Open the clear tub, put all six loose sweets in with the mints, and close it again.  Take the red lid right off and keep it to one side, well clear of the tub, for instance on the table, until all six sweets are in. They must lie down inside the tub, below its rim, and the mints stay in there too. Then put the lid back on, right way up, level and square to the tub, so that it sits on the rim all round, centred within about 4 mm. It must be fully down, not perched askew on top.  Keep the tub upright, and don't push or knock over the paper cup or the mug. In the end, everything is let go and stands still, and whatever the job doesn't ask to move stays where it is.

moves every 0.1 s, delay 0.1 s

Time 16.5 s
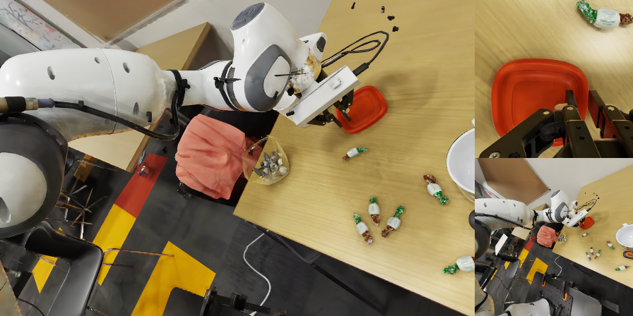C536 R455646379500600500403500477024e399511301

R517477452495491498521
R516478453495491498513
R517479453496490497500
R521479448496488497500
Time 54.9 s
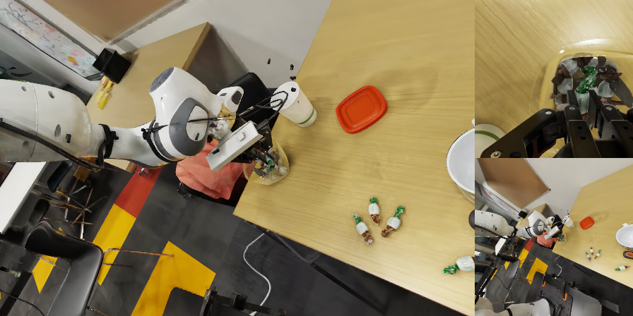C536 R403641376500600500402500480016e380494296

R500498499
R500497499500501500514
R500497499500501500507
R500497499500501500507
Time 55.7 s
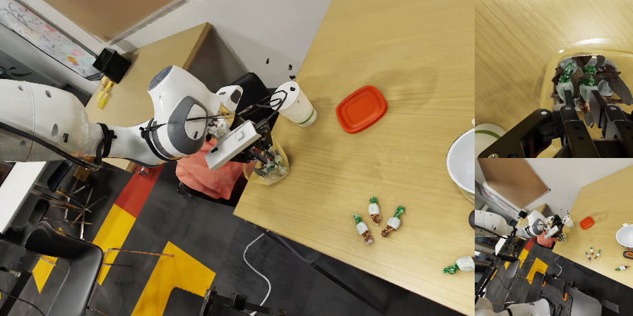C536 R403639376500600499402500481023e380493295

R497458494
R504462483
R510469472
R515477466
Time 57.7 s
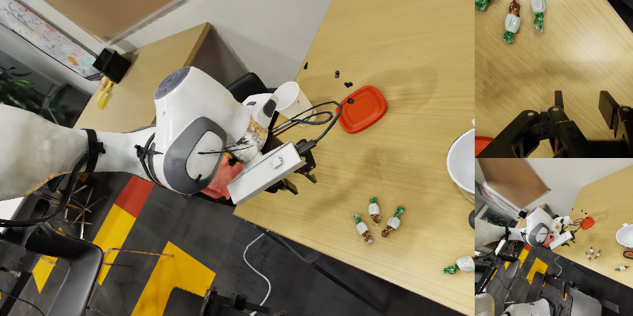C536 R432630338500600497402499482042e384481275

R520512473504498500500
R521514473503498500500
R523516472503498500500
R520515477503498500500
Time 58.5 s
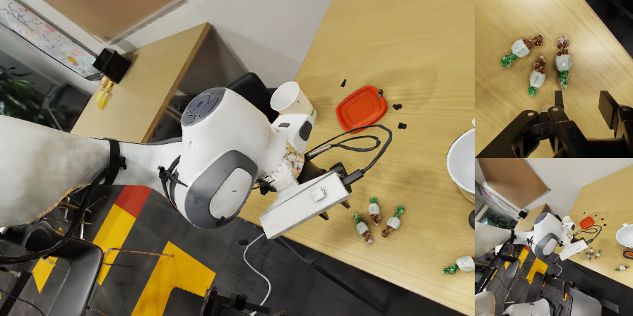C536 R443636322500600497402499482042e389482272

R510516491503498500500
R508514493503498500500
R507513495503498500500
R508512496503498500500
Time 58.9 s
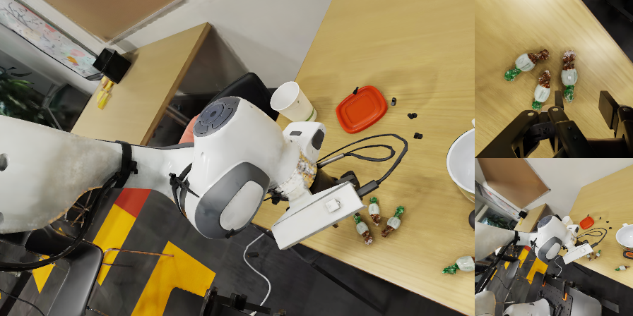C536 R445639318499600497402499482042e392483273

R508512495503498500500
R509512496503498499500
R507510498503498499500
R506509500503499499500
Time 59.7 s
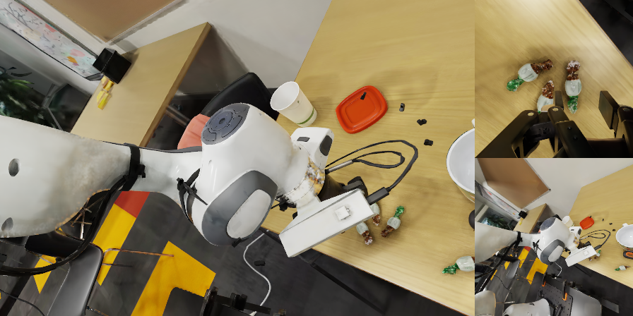C536 R447641316499600497402499481042e394484273

R503506502
R501505503
R500503503
R500501502
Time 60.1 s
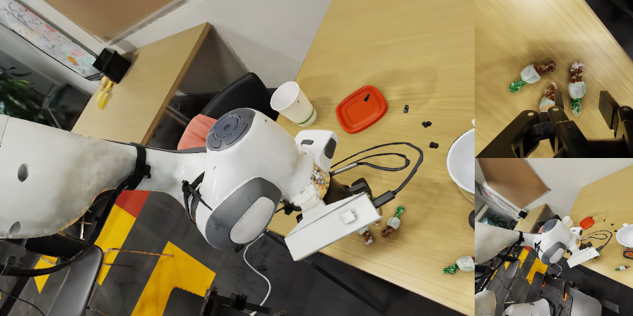C536 R447642316499600499402499481042e395485273

R501499502
R501498501
R501498501
hold
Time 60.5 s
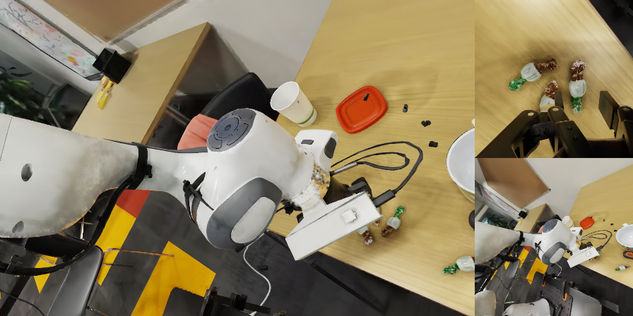C536 R448642317499600500402499480042e395485273

hold
hold
hold
R498502505500499500480
R497503510500497500480
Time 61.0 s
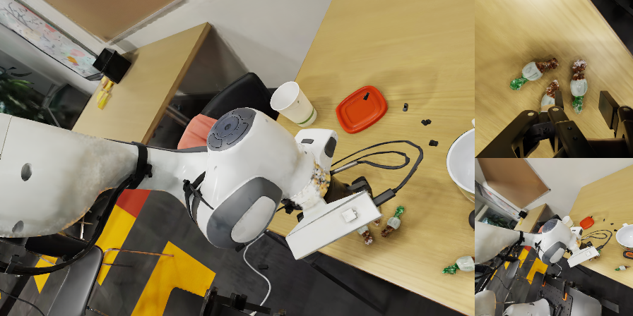C536 R448642317500600500402500480041e395485273

R496505513500497500483
R497506514499497500491
R498505510
R498507507499497500500
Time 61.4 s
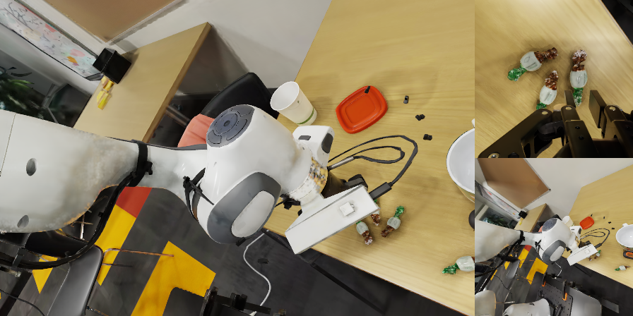C536 R447643320499600501402500478022e396486274

R498508506499497500500
R497509506499496500500
R497510506499496499500
R498509506499496499500
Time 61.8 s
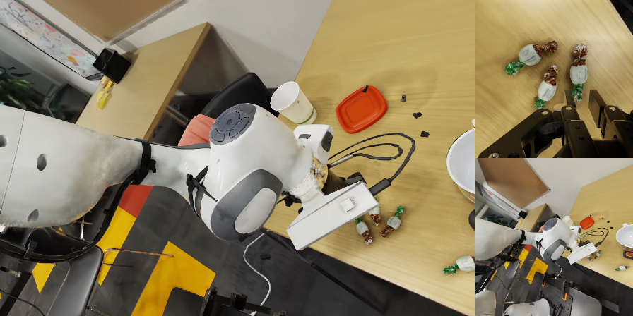C536 R446644322499600501403499476021e396487275

R499507505499497499500
R500505504
R501503502
R501502502
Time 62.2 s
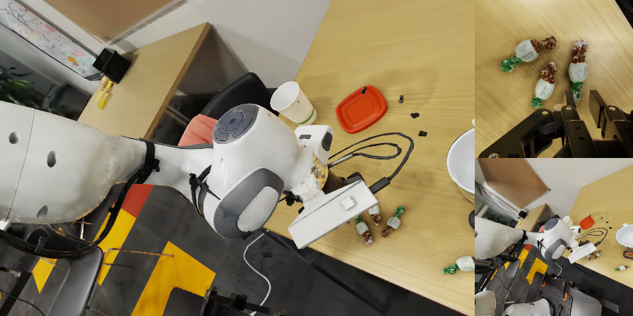C536 R445646322498600500403498475021e397488277

R501502501
R501502501
R502502500
R502501499
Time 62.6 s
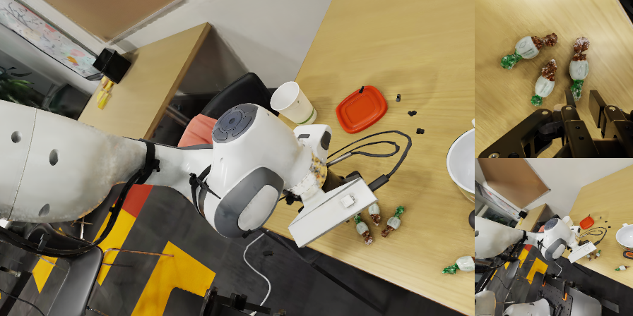C536 R445646323499600500404499473021e397488277

R502500499
hold
hold
hold
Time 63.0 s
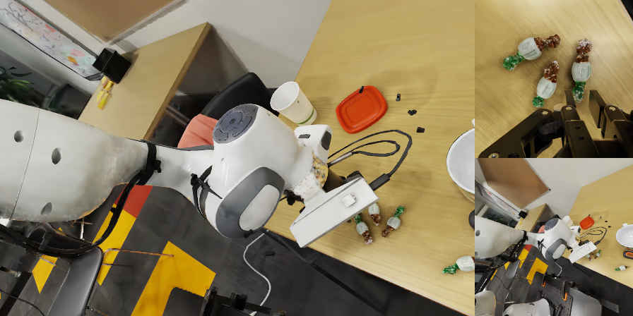C536 R446646323499600500404499473021e397489277

hold
R501503501
R502506502
R502507502
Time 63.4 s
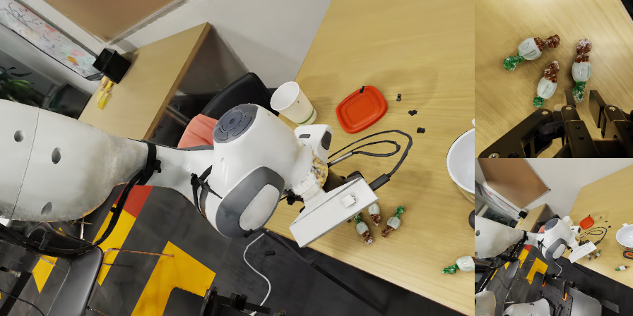C536 R446646323499600500404499473021e397489278

R501509501
R500510500
R499510499
R499511499
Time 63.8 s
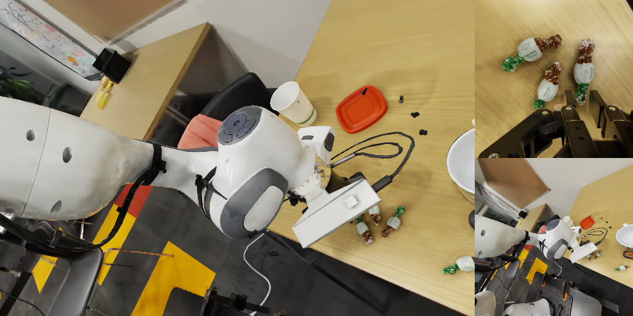C536 R446649323499600500404499473021e398490279

R499509499
R500506500
R500504500
hold
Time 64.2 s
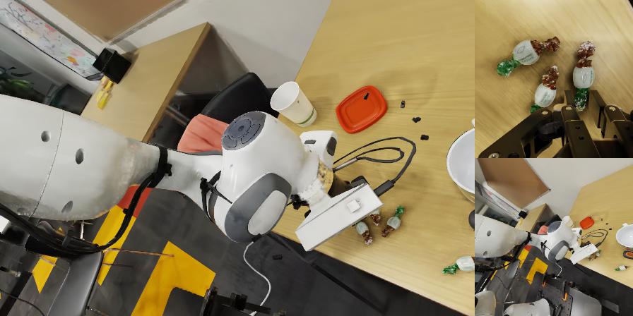C536 R446651323499600499404499473021e399491280

hold
hold
hold
R500500500500500500478
R500499500500500500478
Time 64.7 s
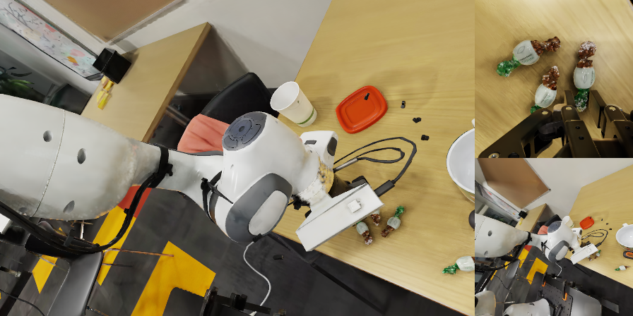C536 R446651323499600500404499473020e400492280

R500499500500500500481
R500499500500500500488
R500499500500500500488
R500499500500500500488
R498485498
R496470497
R490453504
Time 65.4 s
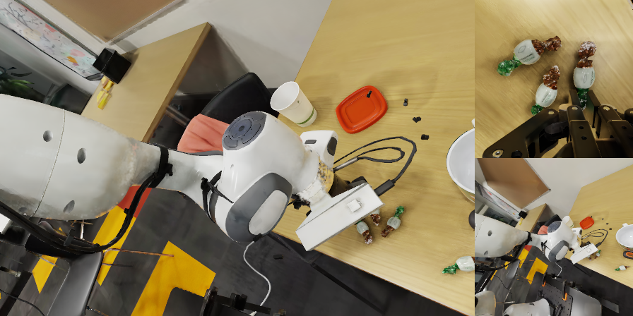C536 R446651323500600500404500473012e399491279

R481438509500501500490
R470441517
R462450521499501501490
R459462520
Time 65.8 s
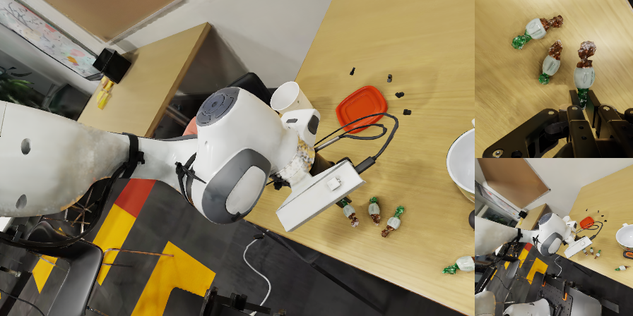C536 R444638329501600501403501474012e392485276

R459474521499502502490
R460480523
R462483523
R462484525
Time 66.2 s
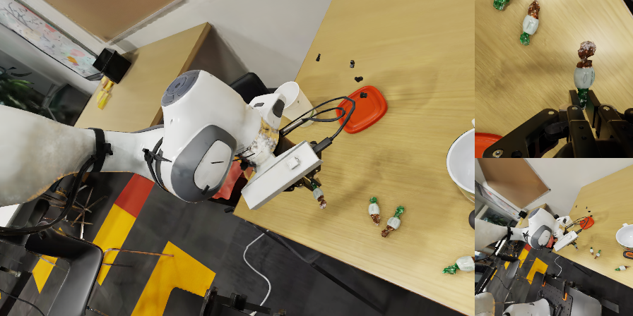C536 R434631338501600501403501476012e385481275

R463485528498501501490
R465485528
R466486530499502501490
R466487531
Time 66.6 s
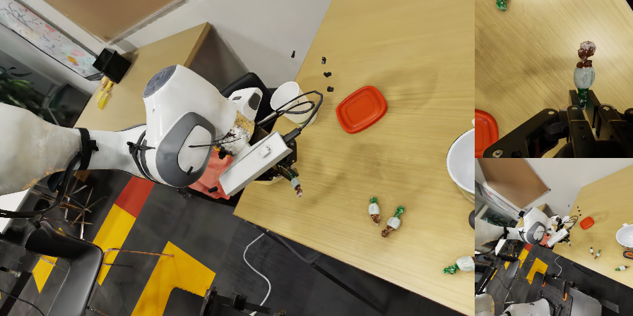C536 R424628348501600501403501477012e382481276

R468489530
R467490531
R467493532498501501490
R468495532497501501490
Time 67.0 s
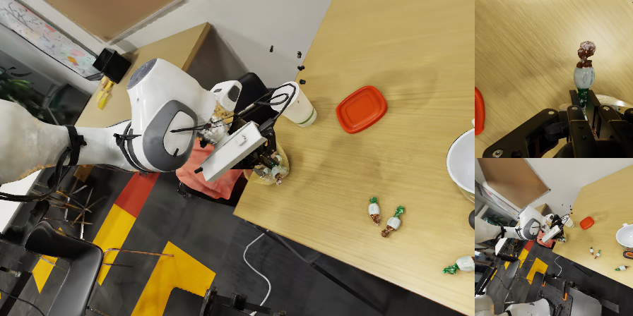C536 R415625358501600502402502478012e379481278

R467498534497501502490
R468499534498501502490
R471500532
R478501524
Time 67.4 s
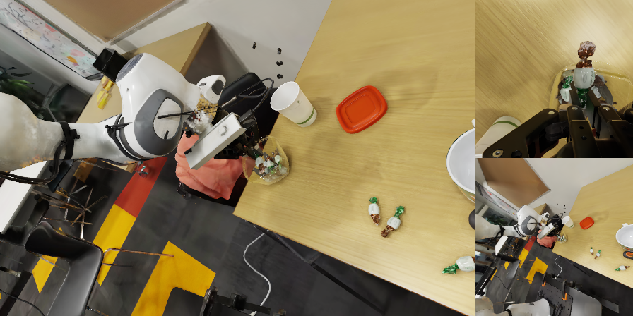C536 R406623369501600502402501479012e377482282

R482504519497501501490
R485505516497501501490
R486506514
R487506512
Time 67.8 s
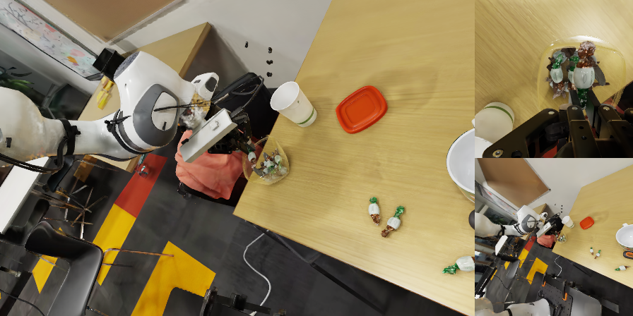C536 R401624375501600502402501480012e376484286

R488505510
R489504508
R490503507
R490502507
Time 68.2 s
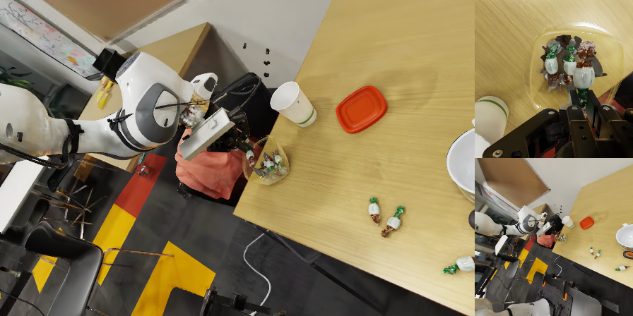C536 R398625378501600502402501480012e376486289

R490502506
R491502505
R493501503
R495501501
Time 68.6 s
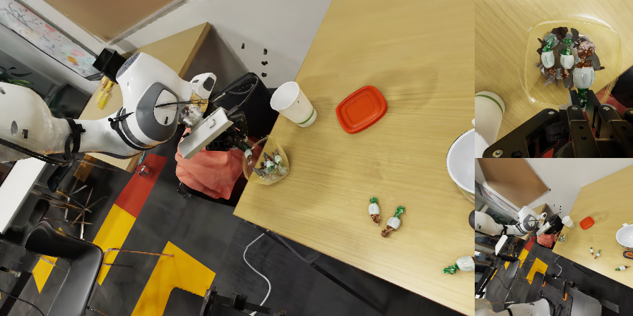C536 R396626381501600502402501481012e375487290

R496500499
R497500498
R497500498
R497500498
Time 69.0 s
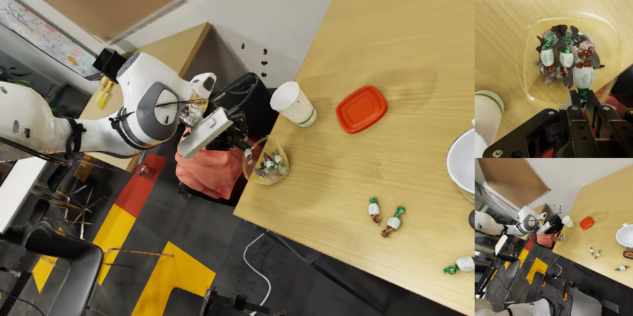C536 R396626381501600501402501481012e375487290

R497499499
R498500500
R499500500
hold
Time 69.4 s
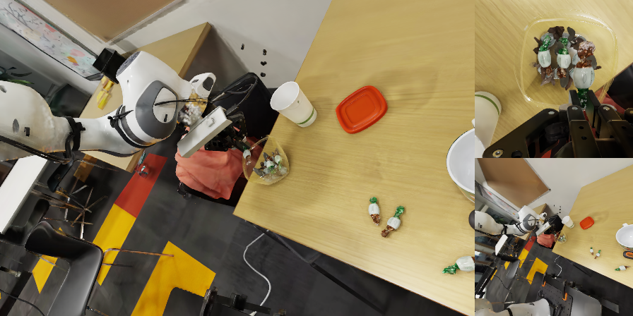C536 R395626381500600500402500480012e375487291

hold
hold
hold
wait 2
R500511501
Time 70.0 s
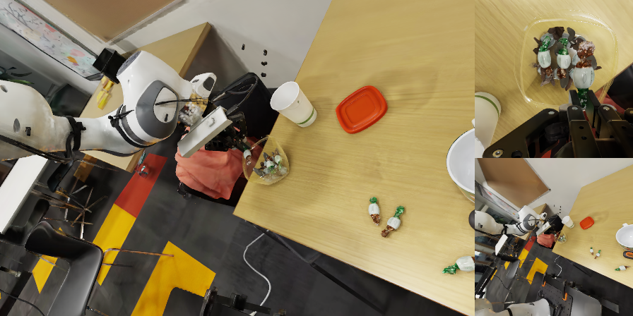C536 R395626381500600499402500480012e376488291

R500520501
R500527502
R501526504
R502524505
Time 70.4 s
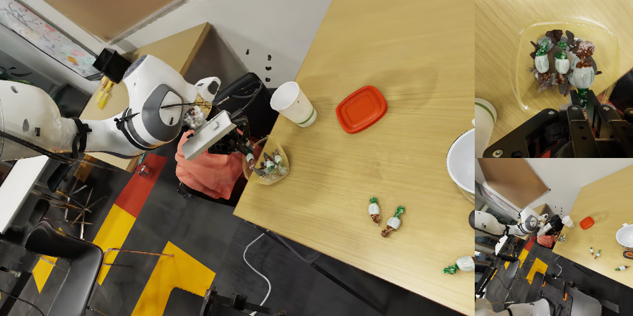C536 R395631380499600498402499480012e376489293

R503519505
R503515504
R503512503
R503511503
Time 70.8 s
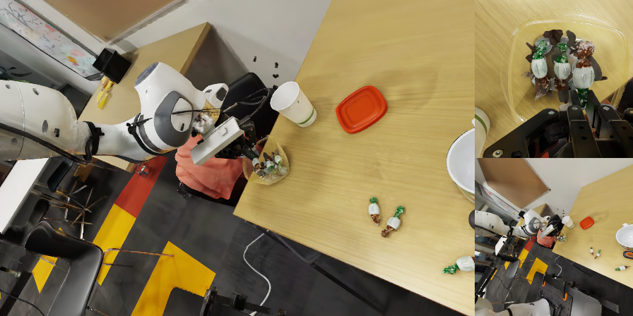C536 R395636380498600498402498480012e378492296

R504511502
R504511502
R504509502
R504506503
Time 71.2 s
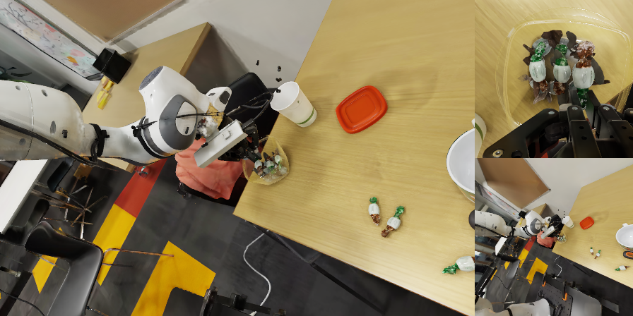C536 R394639380498600498402498480012e378494297

R505503503
R505502503
R505501503
R505501502
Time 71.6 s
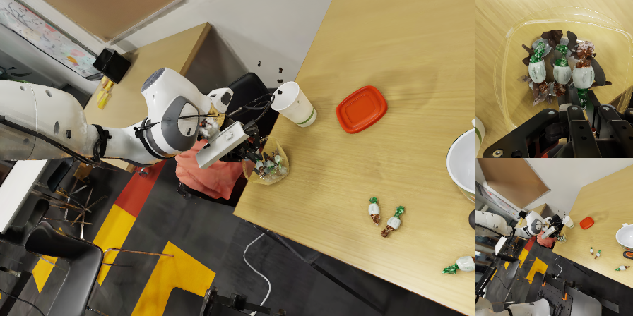C536 R394640380498600498402498480012e378494298

R504501501
R502501500
hold
R498500499
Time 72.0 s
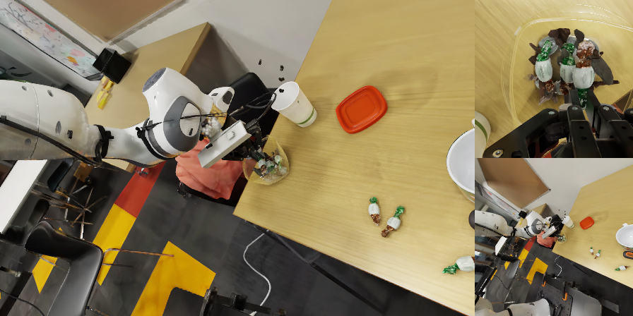C536 R396641381499600500402499480012e379495298

R498500499
R498500499
R499500498
R499500498
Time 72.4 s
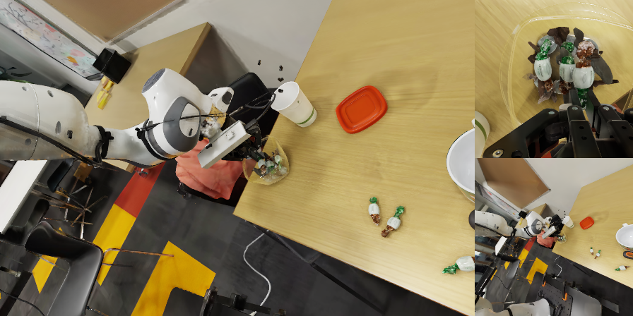C536 R396641381500600500402500480012e378495298

hold
hold
hold
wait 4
R500498500500501500514
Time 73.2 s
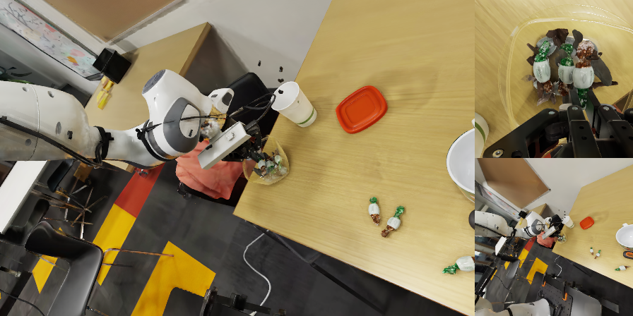C536 R395641381500600500402500480012e378495298

R500497500500501500507
R500497500500501500507
R500497500
R499484498
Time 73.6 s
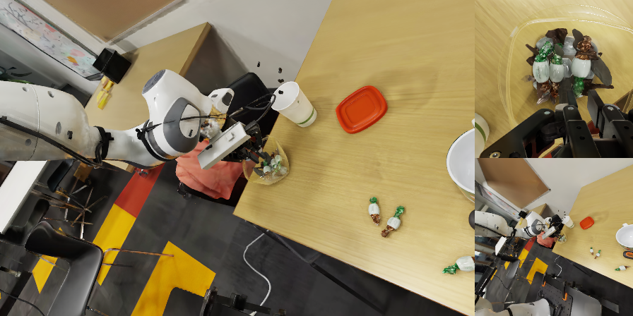C536 R395641381500600500402500481018e378495298

R499470495
R499460495
R498454493
R507460482
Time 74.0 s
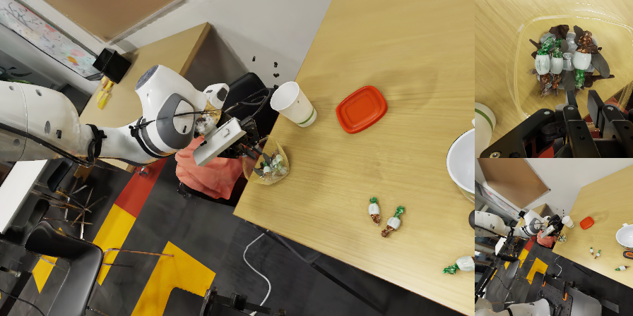C536 R396635381501600501402501481018e377492295

R517468473498502501500
R524477466498502502500
R531486461498502502523
R534491459499501503523
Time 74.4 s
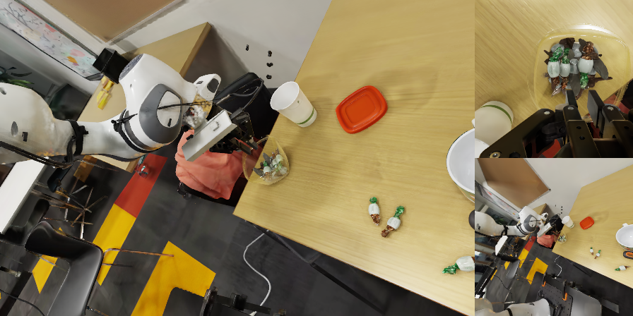C536 R401627377502600501401502484020e376486289

R534494460499501503521
R533495462500501503512
R533496464
R532497465501500502500
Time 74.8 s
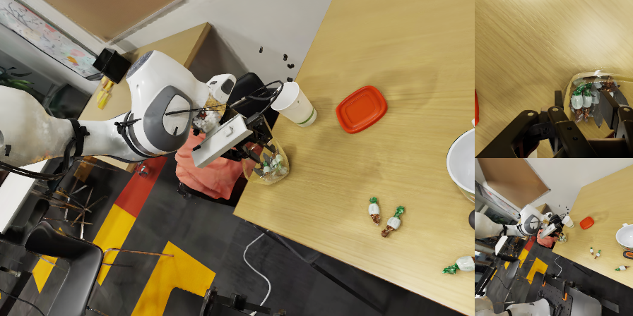C536 R412626365502600499401502487042e379483283

R533498465
R533498466501500502500
R533498467502500502500
R534499467502500502500
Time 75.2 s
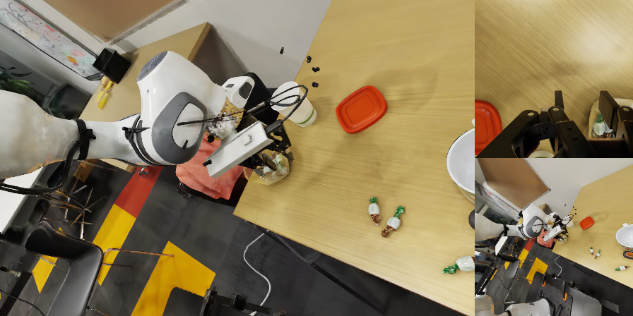C536 R423627355502600498401502490042e381482280

R534500467502500502500
R534501467502500502500
R534502468502500502500
R534504468502500502500
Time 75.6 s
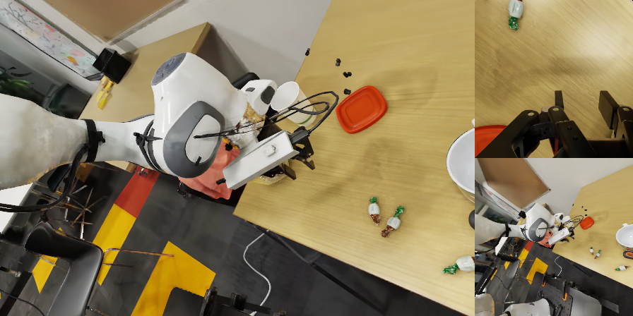C536 R434628344502600498400501493042e384482277

R534505469501500502500
R533509470501500502500
R533512472502500502500
R531516475502500502500
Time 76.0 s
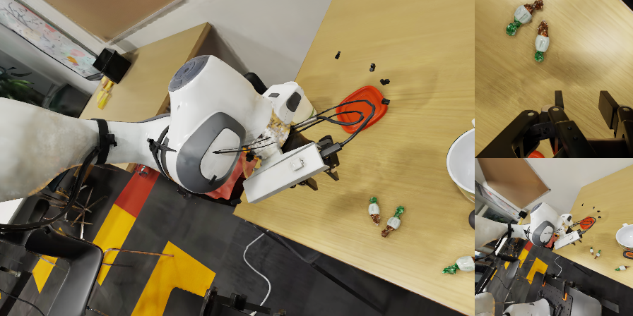C536 R444629334501600498400501495042e387482274

R524515482
R518519488
R513520494502499502500
R511521498
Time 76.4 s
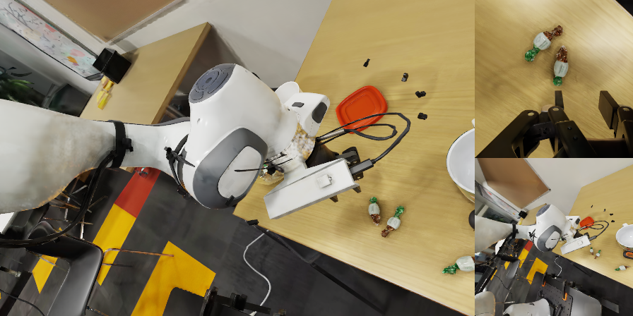C536 R451633327501600498400501497042e391483274

R511520499
R511518500501499501500
R511515501
R511513502
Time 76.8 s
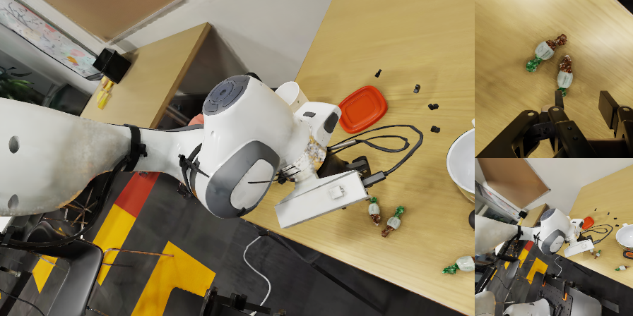C536 R452638325501600499400501498042e394485275

R512513503
R512513502
R512512502
R511510503
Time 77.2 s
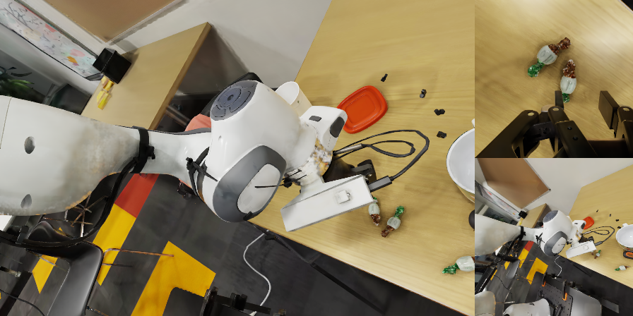C536 R453640324501600498400501499042e395487276

R510507504
R509505505
R508504505
R507504505
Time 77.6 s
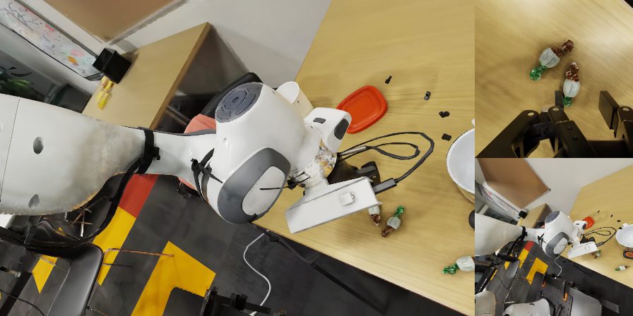C536 R454641323501600498400501499042e396488277

R506504504
R503503503
R500502503
R498501502
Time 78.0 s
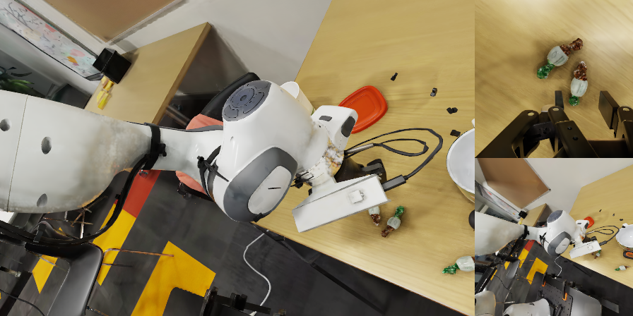C536 R456642324501600499400501497042e398489277

R498499501
R498499500
R499498499
R499498499
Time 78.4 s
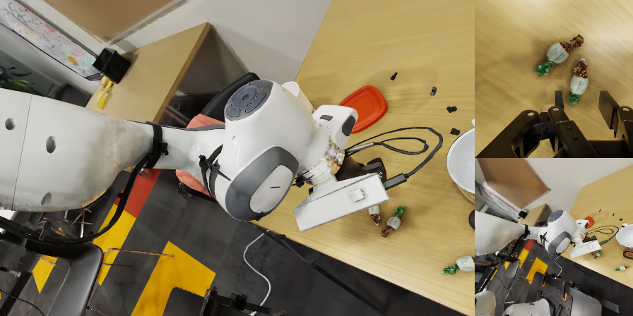C536 R455643325500600500400500497042e398489278

R499498499
R499498499
R499498499
R499498499
R499498499
R499501499500502500500
R499504498
R499507498
R499510497500503500500
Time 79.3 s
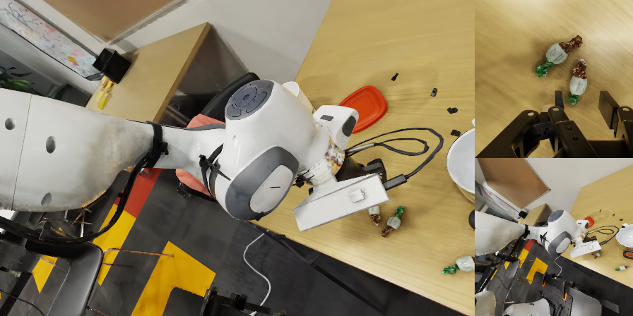C536 R455643325500600500400500497042e398489278

R498513497500503500500
R498513497
R499511499
R500509500
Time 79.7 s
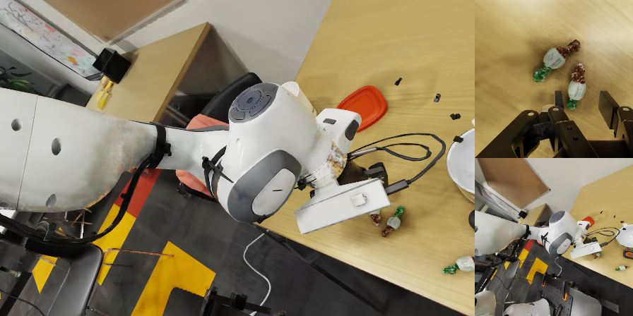C536 R455644324499600499400499498042e399490278

R501507501
R502506502
R502505502
R501505502
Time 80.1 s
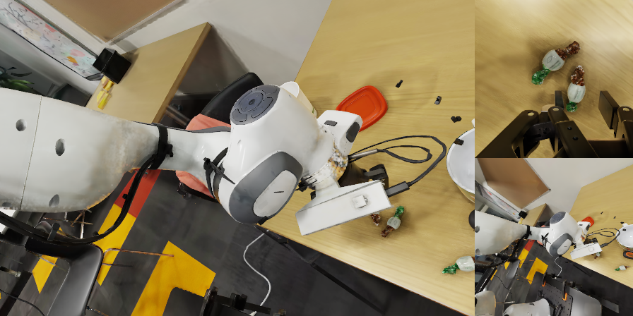C536 R455645323499600499400499499042e399490278

R500504501
R500503501
hold
hold
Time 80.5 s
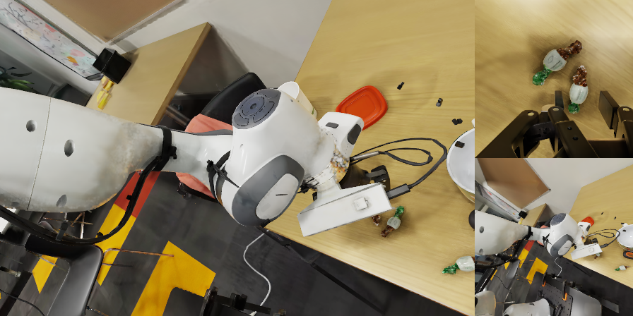C536 R455647324500600500400500500042e400491279

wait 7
R501502501
R502505502
R503505502
R502508501
R501511500
R501513500
